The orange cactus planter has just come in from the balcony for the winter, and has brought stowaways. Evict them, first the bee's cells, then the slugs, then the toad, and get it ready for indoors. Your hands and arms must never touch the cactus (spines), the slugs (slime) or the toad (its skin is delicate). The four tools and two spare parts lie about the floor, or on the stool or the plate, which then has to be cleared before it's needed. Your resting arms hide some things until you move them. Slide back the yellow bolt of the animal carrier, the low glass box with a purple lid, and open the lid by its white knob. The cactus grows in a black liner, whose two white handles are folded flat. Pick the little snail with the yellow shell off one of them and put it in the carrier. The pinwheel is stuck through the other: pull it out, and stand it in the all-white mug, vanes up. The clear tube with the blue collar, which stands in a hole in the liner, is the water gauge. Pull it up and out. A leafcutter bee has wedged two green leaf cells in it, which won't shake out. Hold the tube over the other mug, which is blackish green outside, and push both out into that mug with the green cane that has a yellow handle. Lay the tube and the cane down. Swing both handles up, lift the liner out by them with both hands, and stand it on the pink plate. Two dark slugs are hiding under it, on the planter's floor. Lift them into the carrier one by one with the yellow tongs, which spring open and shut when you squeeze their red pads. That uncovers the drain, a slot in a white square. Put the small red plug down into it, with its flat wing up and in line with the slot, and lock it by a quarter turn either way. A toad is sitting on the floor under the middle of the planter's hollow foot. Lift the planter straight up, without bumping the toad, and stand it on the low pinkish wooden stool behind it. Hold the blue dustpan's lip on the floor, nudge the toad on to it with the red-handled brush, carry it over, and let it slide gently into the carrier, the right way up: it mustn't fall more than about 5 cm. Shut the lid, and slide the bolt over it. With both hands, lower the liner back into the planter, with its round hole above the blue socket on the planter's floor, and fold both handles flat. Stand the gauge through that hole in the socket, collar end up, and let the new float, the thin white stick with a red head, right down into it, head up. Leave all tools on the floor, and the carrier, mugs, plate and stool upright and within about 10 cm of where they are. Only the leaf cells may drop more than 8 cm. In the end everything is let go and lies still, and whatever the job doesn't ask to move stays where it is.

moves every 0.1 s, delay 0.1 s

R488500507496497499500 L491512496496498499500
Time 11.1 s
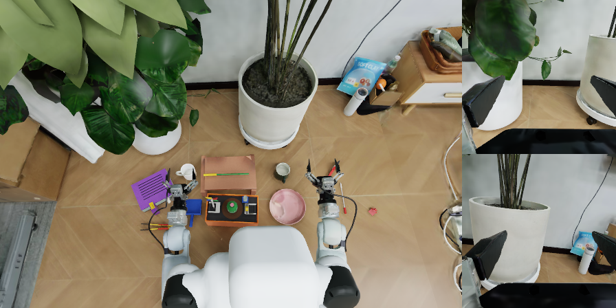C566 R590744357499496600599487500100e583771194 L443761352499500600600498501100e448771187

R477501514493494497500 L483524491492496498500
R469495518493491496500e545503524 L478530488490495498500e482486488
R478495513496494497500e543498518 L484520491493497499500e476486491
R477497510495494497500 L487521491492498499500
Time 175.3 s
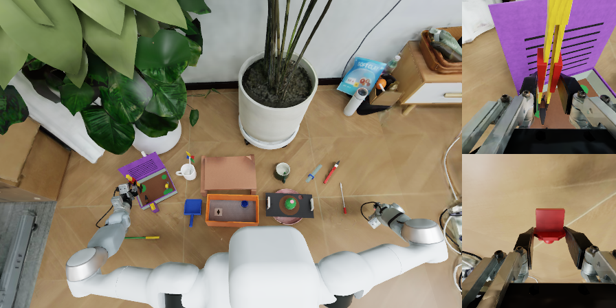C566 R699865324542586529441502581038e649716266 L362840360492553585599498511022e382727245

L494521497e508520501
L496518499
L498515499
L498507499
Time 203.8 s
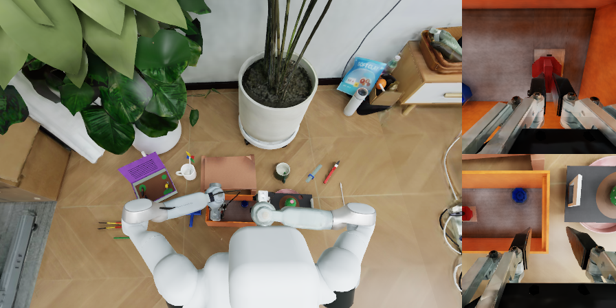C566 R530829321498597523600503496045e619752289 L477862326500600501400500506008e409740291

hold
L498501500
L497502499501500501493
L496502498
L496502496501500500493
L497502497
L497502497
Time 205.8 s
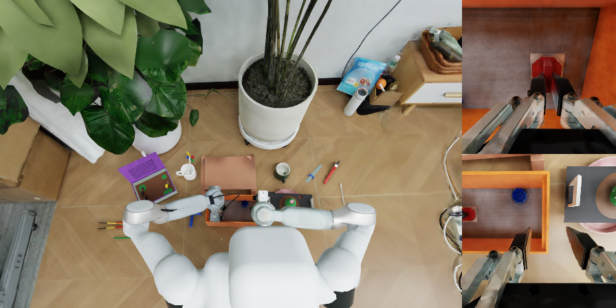C566 R530829321498597523600503496045e619752289 L476867326500600503400500505008e409742290

L500500500
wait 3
L500500500500492500493
L500500500500484500493
L500501500500481500493
L500501500500480500493
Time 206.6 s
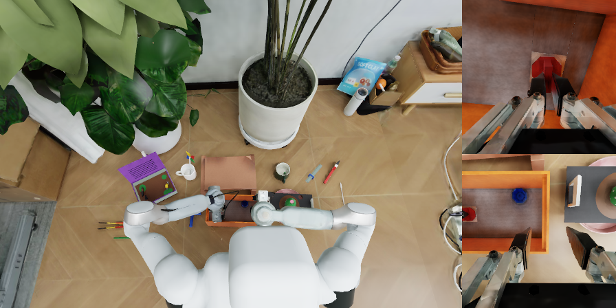C566 R530829321498597523600503496045e619752289 L476867326499600503401500487008e409743289

L499500500500480500493
L499500500500480499493
L499501500500481499493
L499501499500481500493
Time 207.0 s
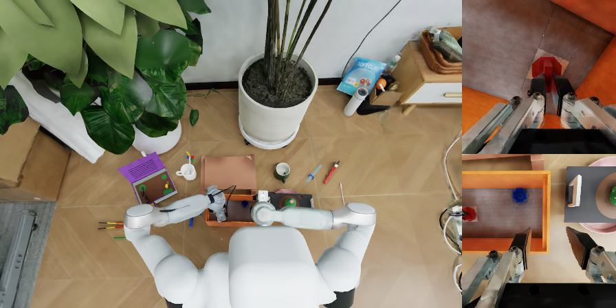C566 R530829321498597523600503496045e619752289 L476867326499600503408500460008e409746286

L499500499500480500493
L499500499500480500493
L499501499500481500493
L499501499500481500493e500511488
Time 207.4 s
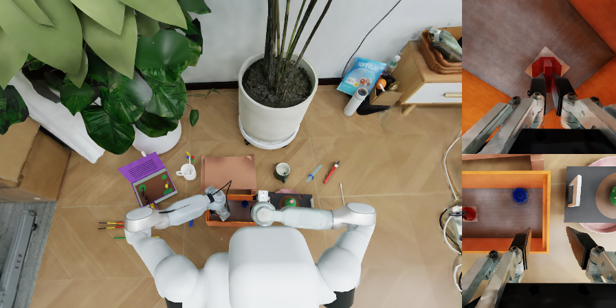C566 R530829321498597523600503496045e619752289 L475867325498600502424500435008e409749283

L499500499499480500493e500512487
L499501499499480499493
L500501500500481499493
L499500500500481500493
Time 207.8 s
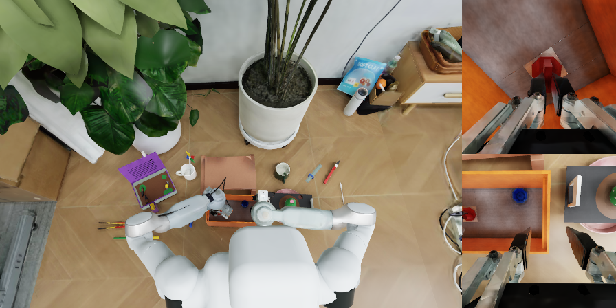C566 R530829321498597523600503496045e619752289 L475867325498600501445500417008e410753279

L499500500500480500493
L500500500500480500493
L500501500500481500493
L500501500500481500493e504516483
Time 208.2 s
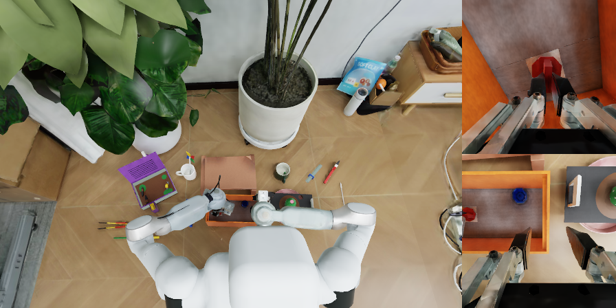C566 R530829321498597523600503496045e619752289 L475867324497600501471500404008e411758275

L500500500500480500493e507523474
L500501499500480499493
L500501500500488499493
L501501498499494498493e509515481
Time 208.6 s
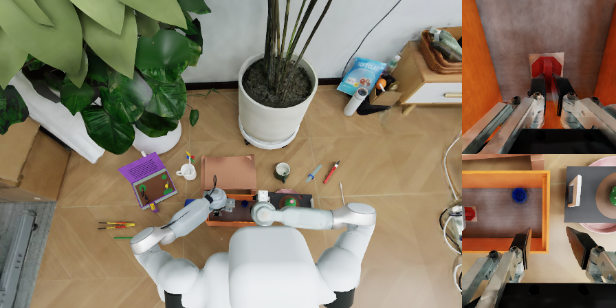C566 R530829321498597523600503496045e619752289 L475867324497600501494500400007e415766266

L500500499500499500514e504505493
L500500499500500500514
L500500499500500500511
L500500500500500500505
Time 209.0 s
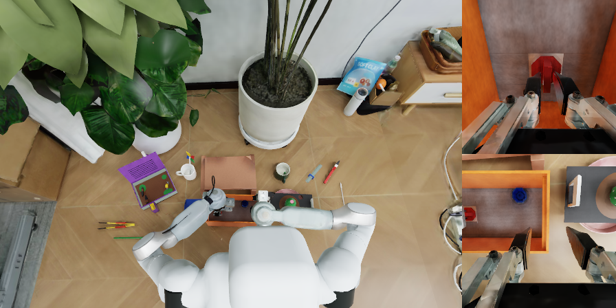C566 R530829321498597523600503496045e619752289 L475867324497600500495500400018e416769262

hold
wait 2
L500479500500503500500
L500459500500507500500
L500461505501513499500
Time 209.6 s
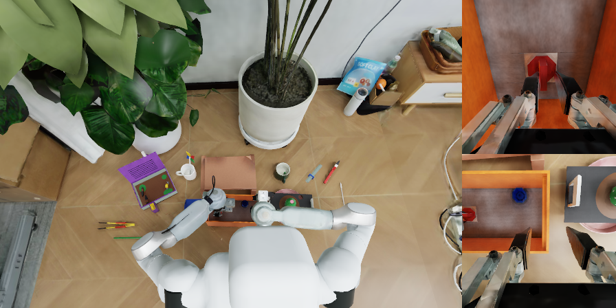C566 R530829321498597523600503496045e619752289 L475860323497600499491499400019e414767263

L501474504501518499500
L499482500501520500500
L499482501501520501500
L499482502501520501500
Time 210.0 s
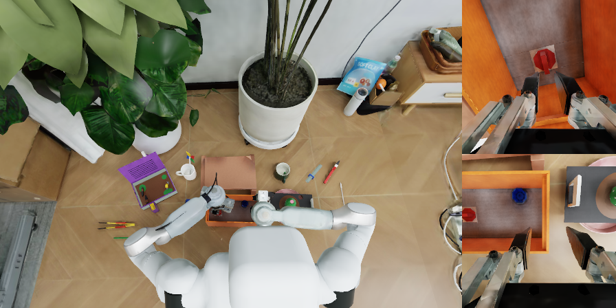C566 R530829321498597523600503496045e619752289 L475852324498600500464500407019e409761267

L499482502501520500500
L498482502500519500500
L498482501500519500500e488477516
L499482502501520500500e488474518
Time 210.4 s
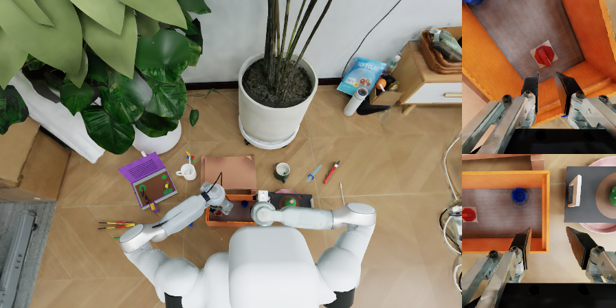C566 R530829321498597523600503496045e619752289 L476845324499600501440500420019e406756270

L497482502501520501500
L499482501500520501500
L499482501500519500500
L498482501501519500500e490474514
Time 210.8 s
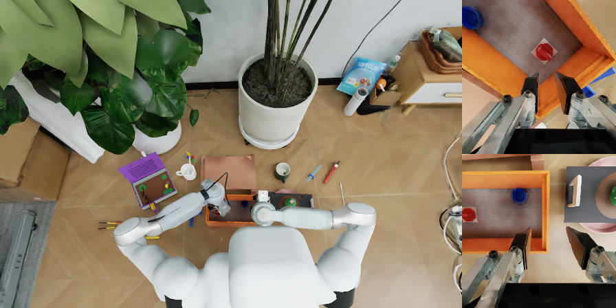C566 R530829321498597523600503496045e619752289 L476838325499600501420500440019e403748276

L498482501501519500500e490471516
L498489501501512501500
L498496501500504501500
hold
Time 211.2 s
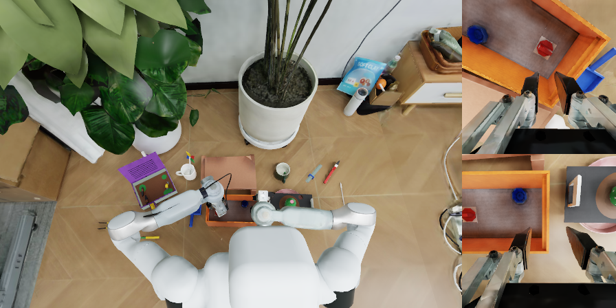C566 R530829321498597523600503496045e619752289 L475834325499600502411500455019e400742279

hold
hold
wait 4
L499499499499493496524
L498499498497486492524
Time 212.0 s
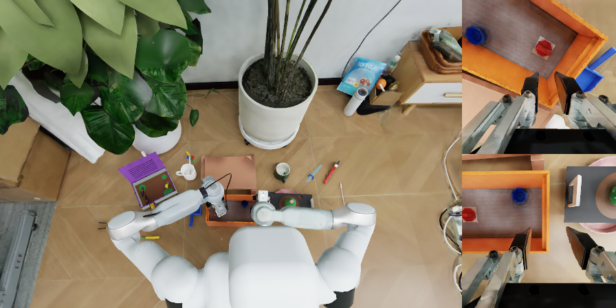C566 R530829321498597523600503496045e619751290 L476833325501600501412501452025e399741278

Re500488512 L495499499497483491518
Re500484516 L495499500497483491507e485489486
R501500502 L495499499497483490500e485487485
L493499500497483491500
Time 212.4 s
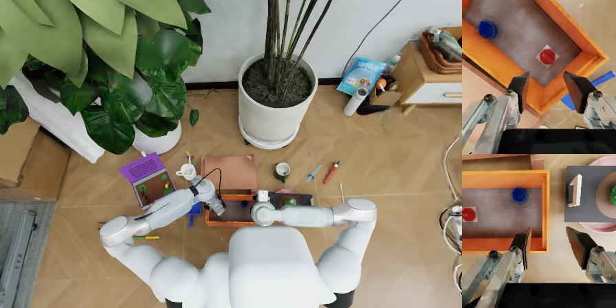C566 R530829322498597523600503496045e619747293 L475833324516599498427510433043e394739272

Re499488511 L493500499497483491500
Re499484515 L495500499497484491500
R501499502 L494500499496484491500
L495499499496483491500
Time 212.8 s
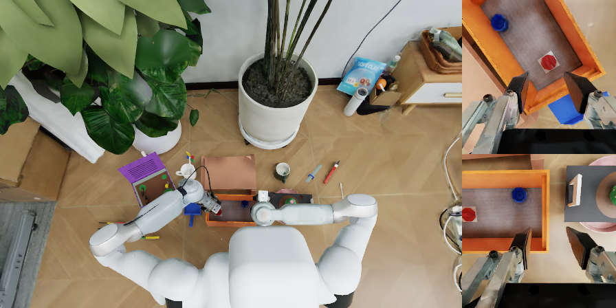C566 R530829322499597523600502496045e618743297 L474833323530595498446515417043e390736264

Re498488511 L493500500497483492500
Re497485514 L494500499497483491500
R500499502 L494500498496483491500
L493500498496483492500
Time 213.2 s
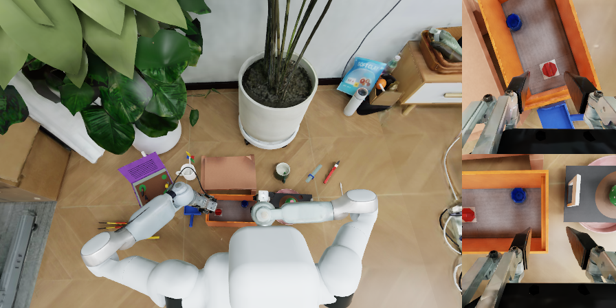C566 R530829322499597523600502495045e618739300 L472832322543590502470517406043e386733257

Re496488511 L494500499497484491500
Re496485514 L494500498497484491500
R500499502 L493501498496483492500
L493500498496483491500
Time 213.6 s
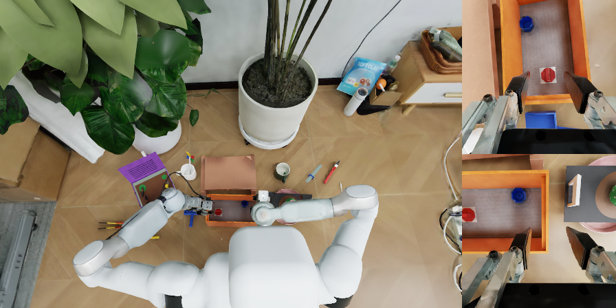C566 R530829322499597523600502496045e617735303 L471832321553584510495514401043e383730250

Re496489509 L493500498496484491500
Re495485512 L492501497496484492500
R501499502 L494501497496483493500
L494501496496483494500
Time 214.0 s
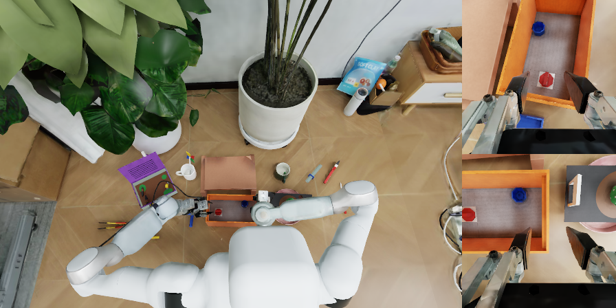C566 R530829322499597523600503496045e616732306 L469832321560577519521508403043e381727244

L496500496496482497500
Re494487511 L496499496496482500500
Re493483513 L498498495496483502500e498495487
R500499502 L498498495496482502500e499497488
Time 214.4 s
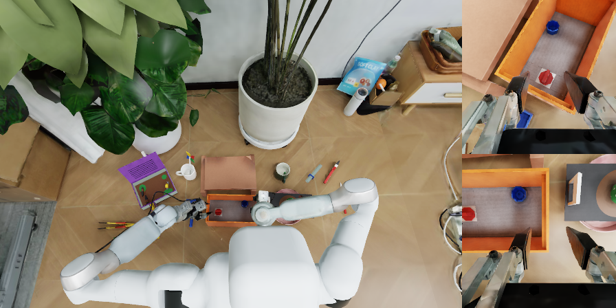C566 R530829321498597523600503495045e615730308 L467832320554578531546503411043e380724239

R500499501 L499497496496482502500
L498497495496483502500
Re494488509 L499497496496483502500
Re493486510 L499498496496482502500
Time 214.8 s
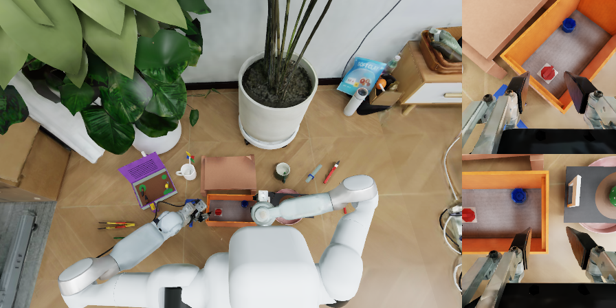C566 R530829321498597522600503495045e614727310 L466831319542582539568500427043e380724236

L500497496496482502500
L501497495496483501500
L501497496496483501500
Re494490508 L500498497496482502500
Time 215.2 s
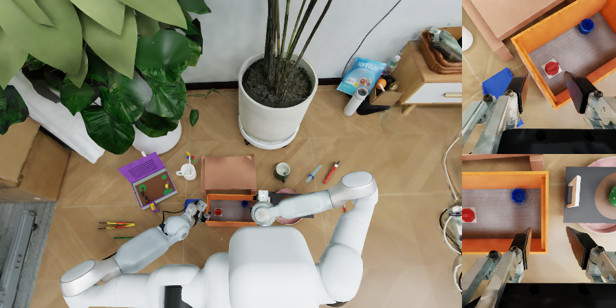C566 R530829322499597523600502496045e612723312 L464831318528585544586498448043e381727235

Re492487509 L501497497496483502500
L501497497496483501500
L499497498497482502500
L500497498497482502500e508520507
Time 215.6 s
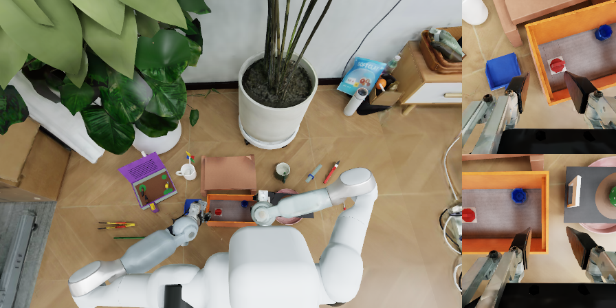C566 R530829322499597523600502496045e611720314 L463830317513589544596499473043e384735236

Re494492505 L501497497496483501500e509519510
Re493490507 L500496499496483502500
L501497500498490501500
L504497502
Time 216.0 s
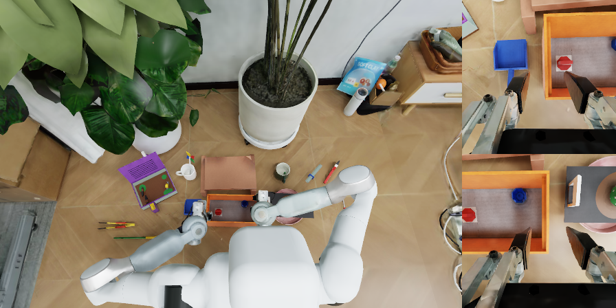C566 R530829322499597523600503496045e610718315 L463830316502591541600500495043e387742238

L500498502
hold
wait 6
R500515503 L500514505
R500530506 L500528510
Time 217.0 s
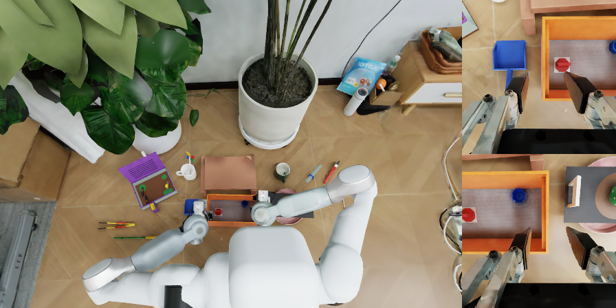C566 R529830322498597523600503496045e609719315 L464830318502591542600500495043e389744238

R503537508 L498536510
R503536508 L498536510
R503536509 L498535511
R503529507 L498529508
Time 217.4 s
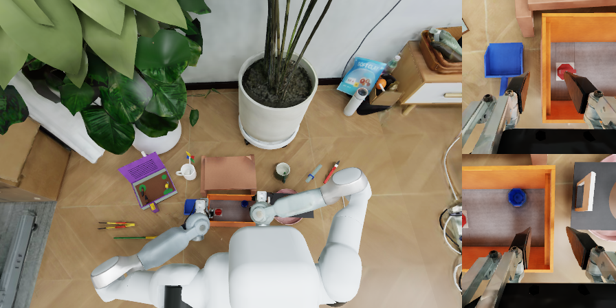C566 R529844325498597523600503496045e606725315 L464843323502591542600500495043e392749240

R504522506e499516494 L497521506e504505509
R502511503e501511495 L499511503e501500508
R502505501 L500505501
R501501502500500500460 L501502499500499500460
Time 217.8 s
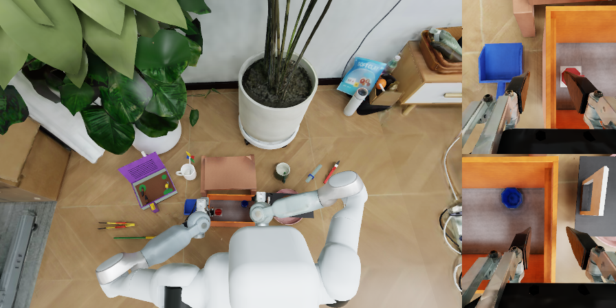C566 R530849326498597523600503496045e605729314 L463848324502591542600501495043e394752242

R501501502500500500460 L500502499500499500460
R501500501500501500466 L500502498500500500466
R502500501500501499486 L500502498500500500485
R503500501501501499489 L499502498500500500488
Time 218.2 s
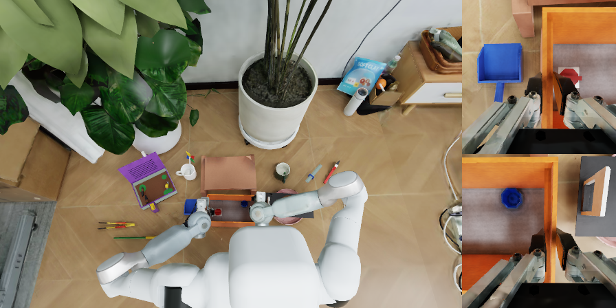C566 R529849326498597523600503496013e605729314 L464848325502591542600500495013e394752242

R502501502501500499488 L499502498499500500488
R502501501500500500488 L499502498499500500488
R502494501 L499495498
R502487502 L499487499
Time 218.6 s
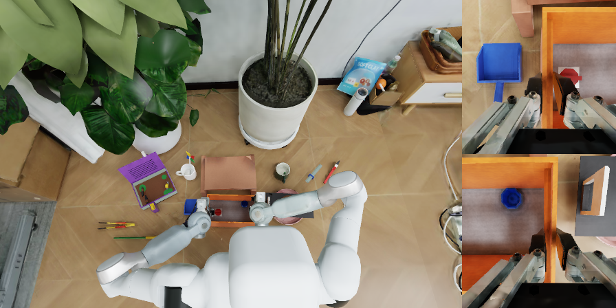C566 R530849325498597523600503496013e606728314 L464848324502591541600500495013e393751242

R501472503 L498473500
R502462504 L498463501
R501456504 L499457502
R501455504e513482498 L499456502
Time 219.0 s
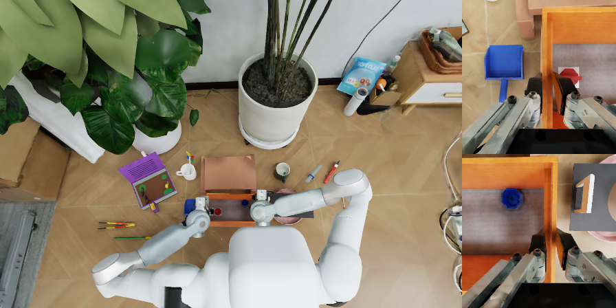C566 R530836325498597522600503496013e609723314 L464835324502591541600500496013e391747243

R501455504e512482498 L498455502e488478507
R501455504 L498455502e488477509
R501455504 L498455502
R501455504 L499456502
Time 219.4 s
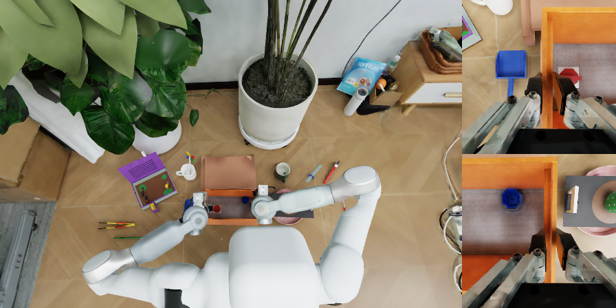C566 R530819325498598522600503496013e613715314 L464818324502591540600499496013e387740245

R501472505 L498473503
R501489505e500490502 L498489503
R502499502e498495502
R502500502
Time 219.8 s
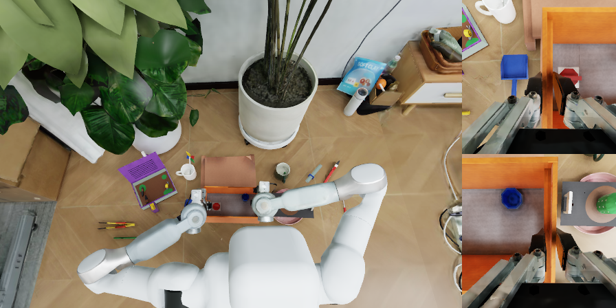C566 R530812326498597523600503496013e614710314 L464811324502591542600500495013e386738246

R502500502
R502500502
R502500502
R502500502
R502500502
R502500502
R501500517 L499501514
R501500532 L498501528
R500499538501500499490 L497500534501498500490
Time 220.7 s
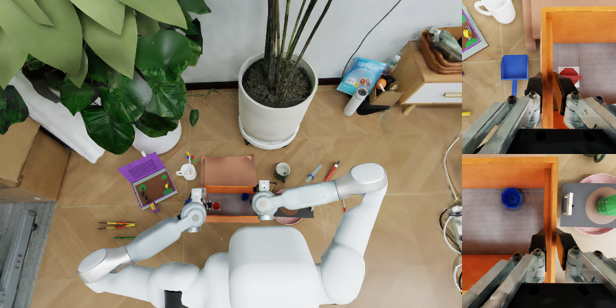C566 R529812331498597522600503497013e614709314 L463812329502591541600500495013e387738249

R500499538 L497499534e505501523
R500499539 L497500535e505497527
R500499537501500500490 L497499535
R501500537 L498500534500498500490
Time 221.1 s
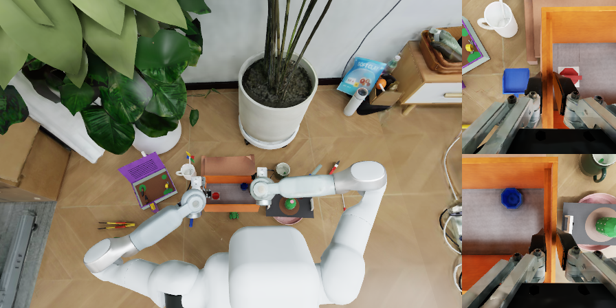C566 R528812344498597523600503498013e612707315 L462811341502591542600500496013e389740257

R501500539 L498500535
R501499537 L497500534e506493526
R500498538501500500490 L497499534e504488527
R500499539e495508502 L497499535501498501490
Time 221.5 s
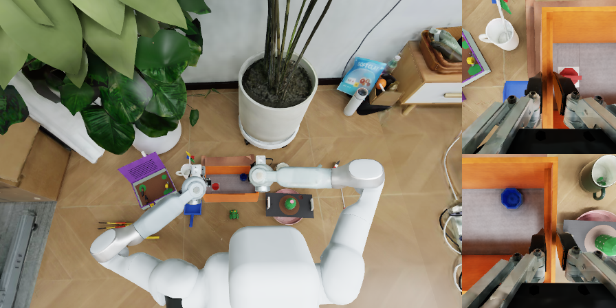C566 R528812357498597523600503500013e610707317 L462811354502591541600499498013e392740265

R501499537e495510502 L498500533
R501501536 L498501532e508493524
R500500538500500500490 L497501535e508488526
R500499537 L497499533500499500490
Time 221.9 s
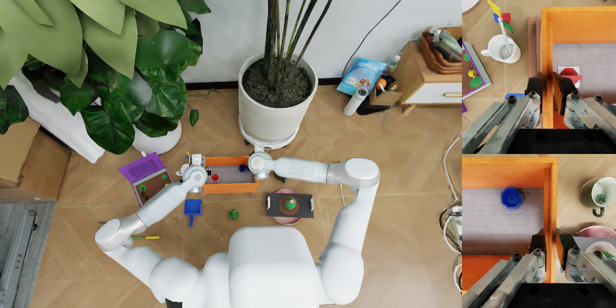C566 R527812371497597523600503501013e607710318 L461811367501591542600500499013e395739274

R501507531e491514503 L498508527
R501515527e491519502 L499516524500498500490
R502520515 L499520513e506492515
R503517507 L500518505e500486511
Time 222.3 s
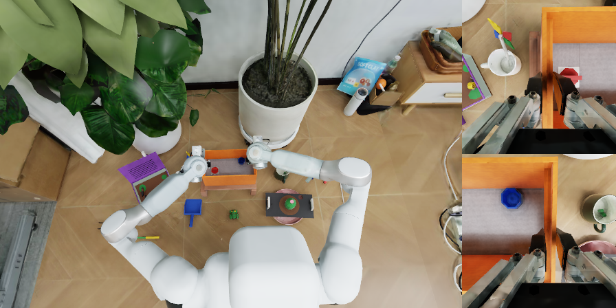C566 R526817381498597523600502501013e603713319 L461816376500591542600499501013e398737280

R502509502 L499510500
R502504502 L499504499
R501500503500500500528 L500500501500500500528
R502500503500500500528 L500500501500500500528
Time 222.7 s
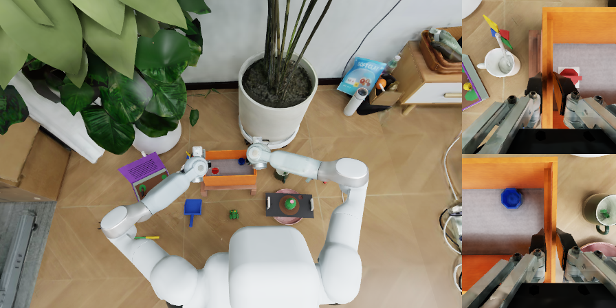C566 R526819381497597523600502501015e602715319 L460818376500591542600500501015e398735282

R502500502501500500524 L500500501500500500524
R500500501500500500509 L501500500500500500510
L501500500
L501500501
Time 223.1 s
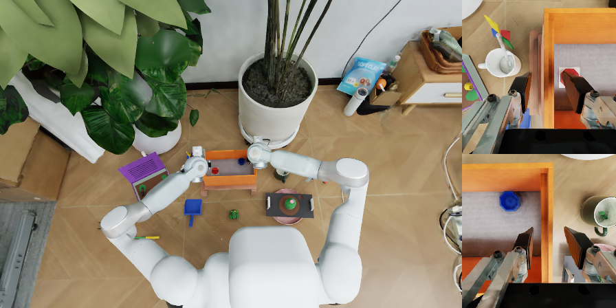C566 R527819382498597523600502501039e602715319 L460818376500591542600500501039e398735282

hold
hold
R499479496 L501481494
R500458492 L501461488
R498445495e515483495 L504446492
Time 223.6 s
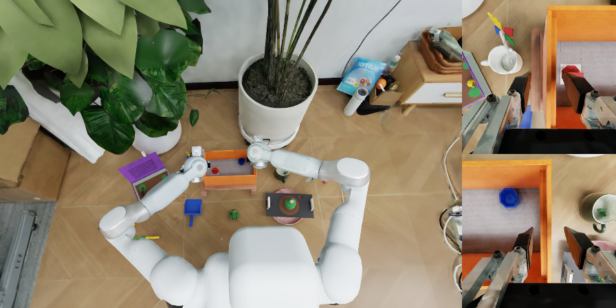C566 R528812380498598522600502500040e604712319 L459812373499591540600501502039e397732281

R497445497e512484496 L506444495
R496467498 L505466499e494480503
R498487501 L503487502e497487503
R501501498 L501501498
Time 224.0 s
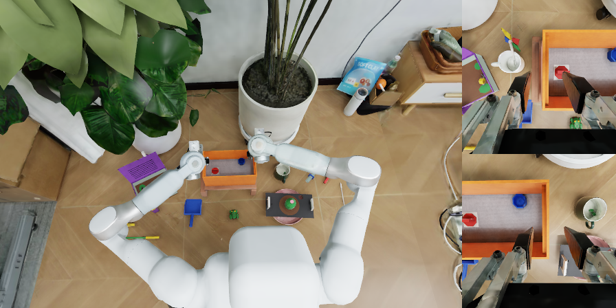C566 R527798380497597523600502501040e607707318 L460798372499591542600500501039e394726281

R501501498 L502501499
R501501498 L502499500
R501501499 L503500500
L503500500
L502500500
L502500500
L503500500
L503500500
L502500500
L502500500
L503500500
L503500500
L502500500
L502500500
L503500500
L503500500
L502500500
L502500500
L503500500
L503500500
L502500500
L502500500
R513507499501502500507 L491504493500499500508
R527514499501505500507 L479508486500497500508
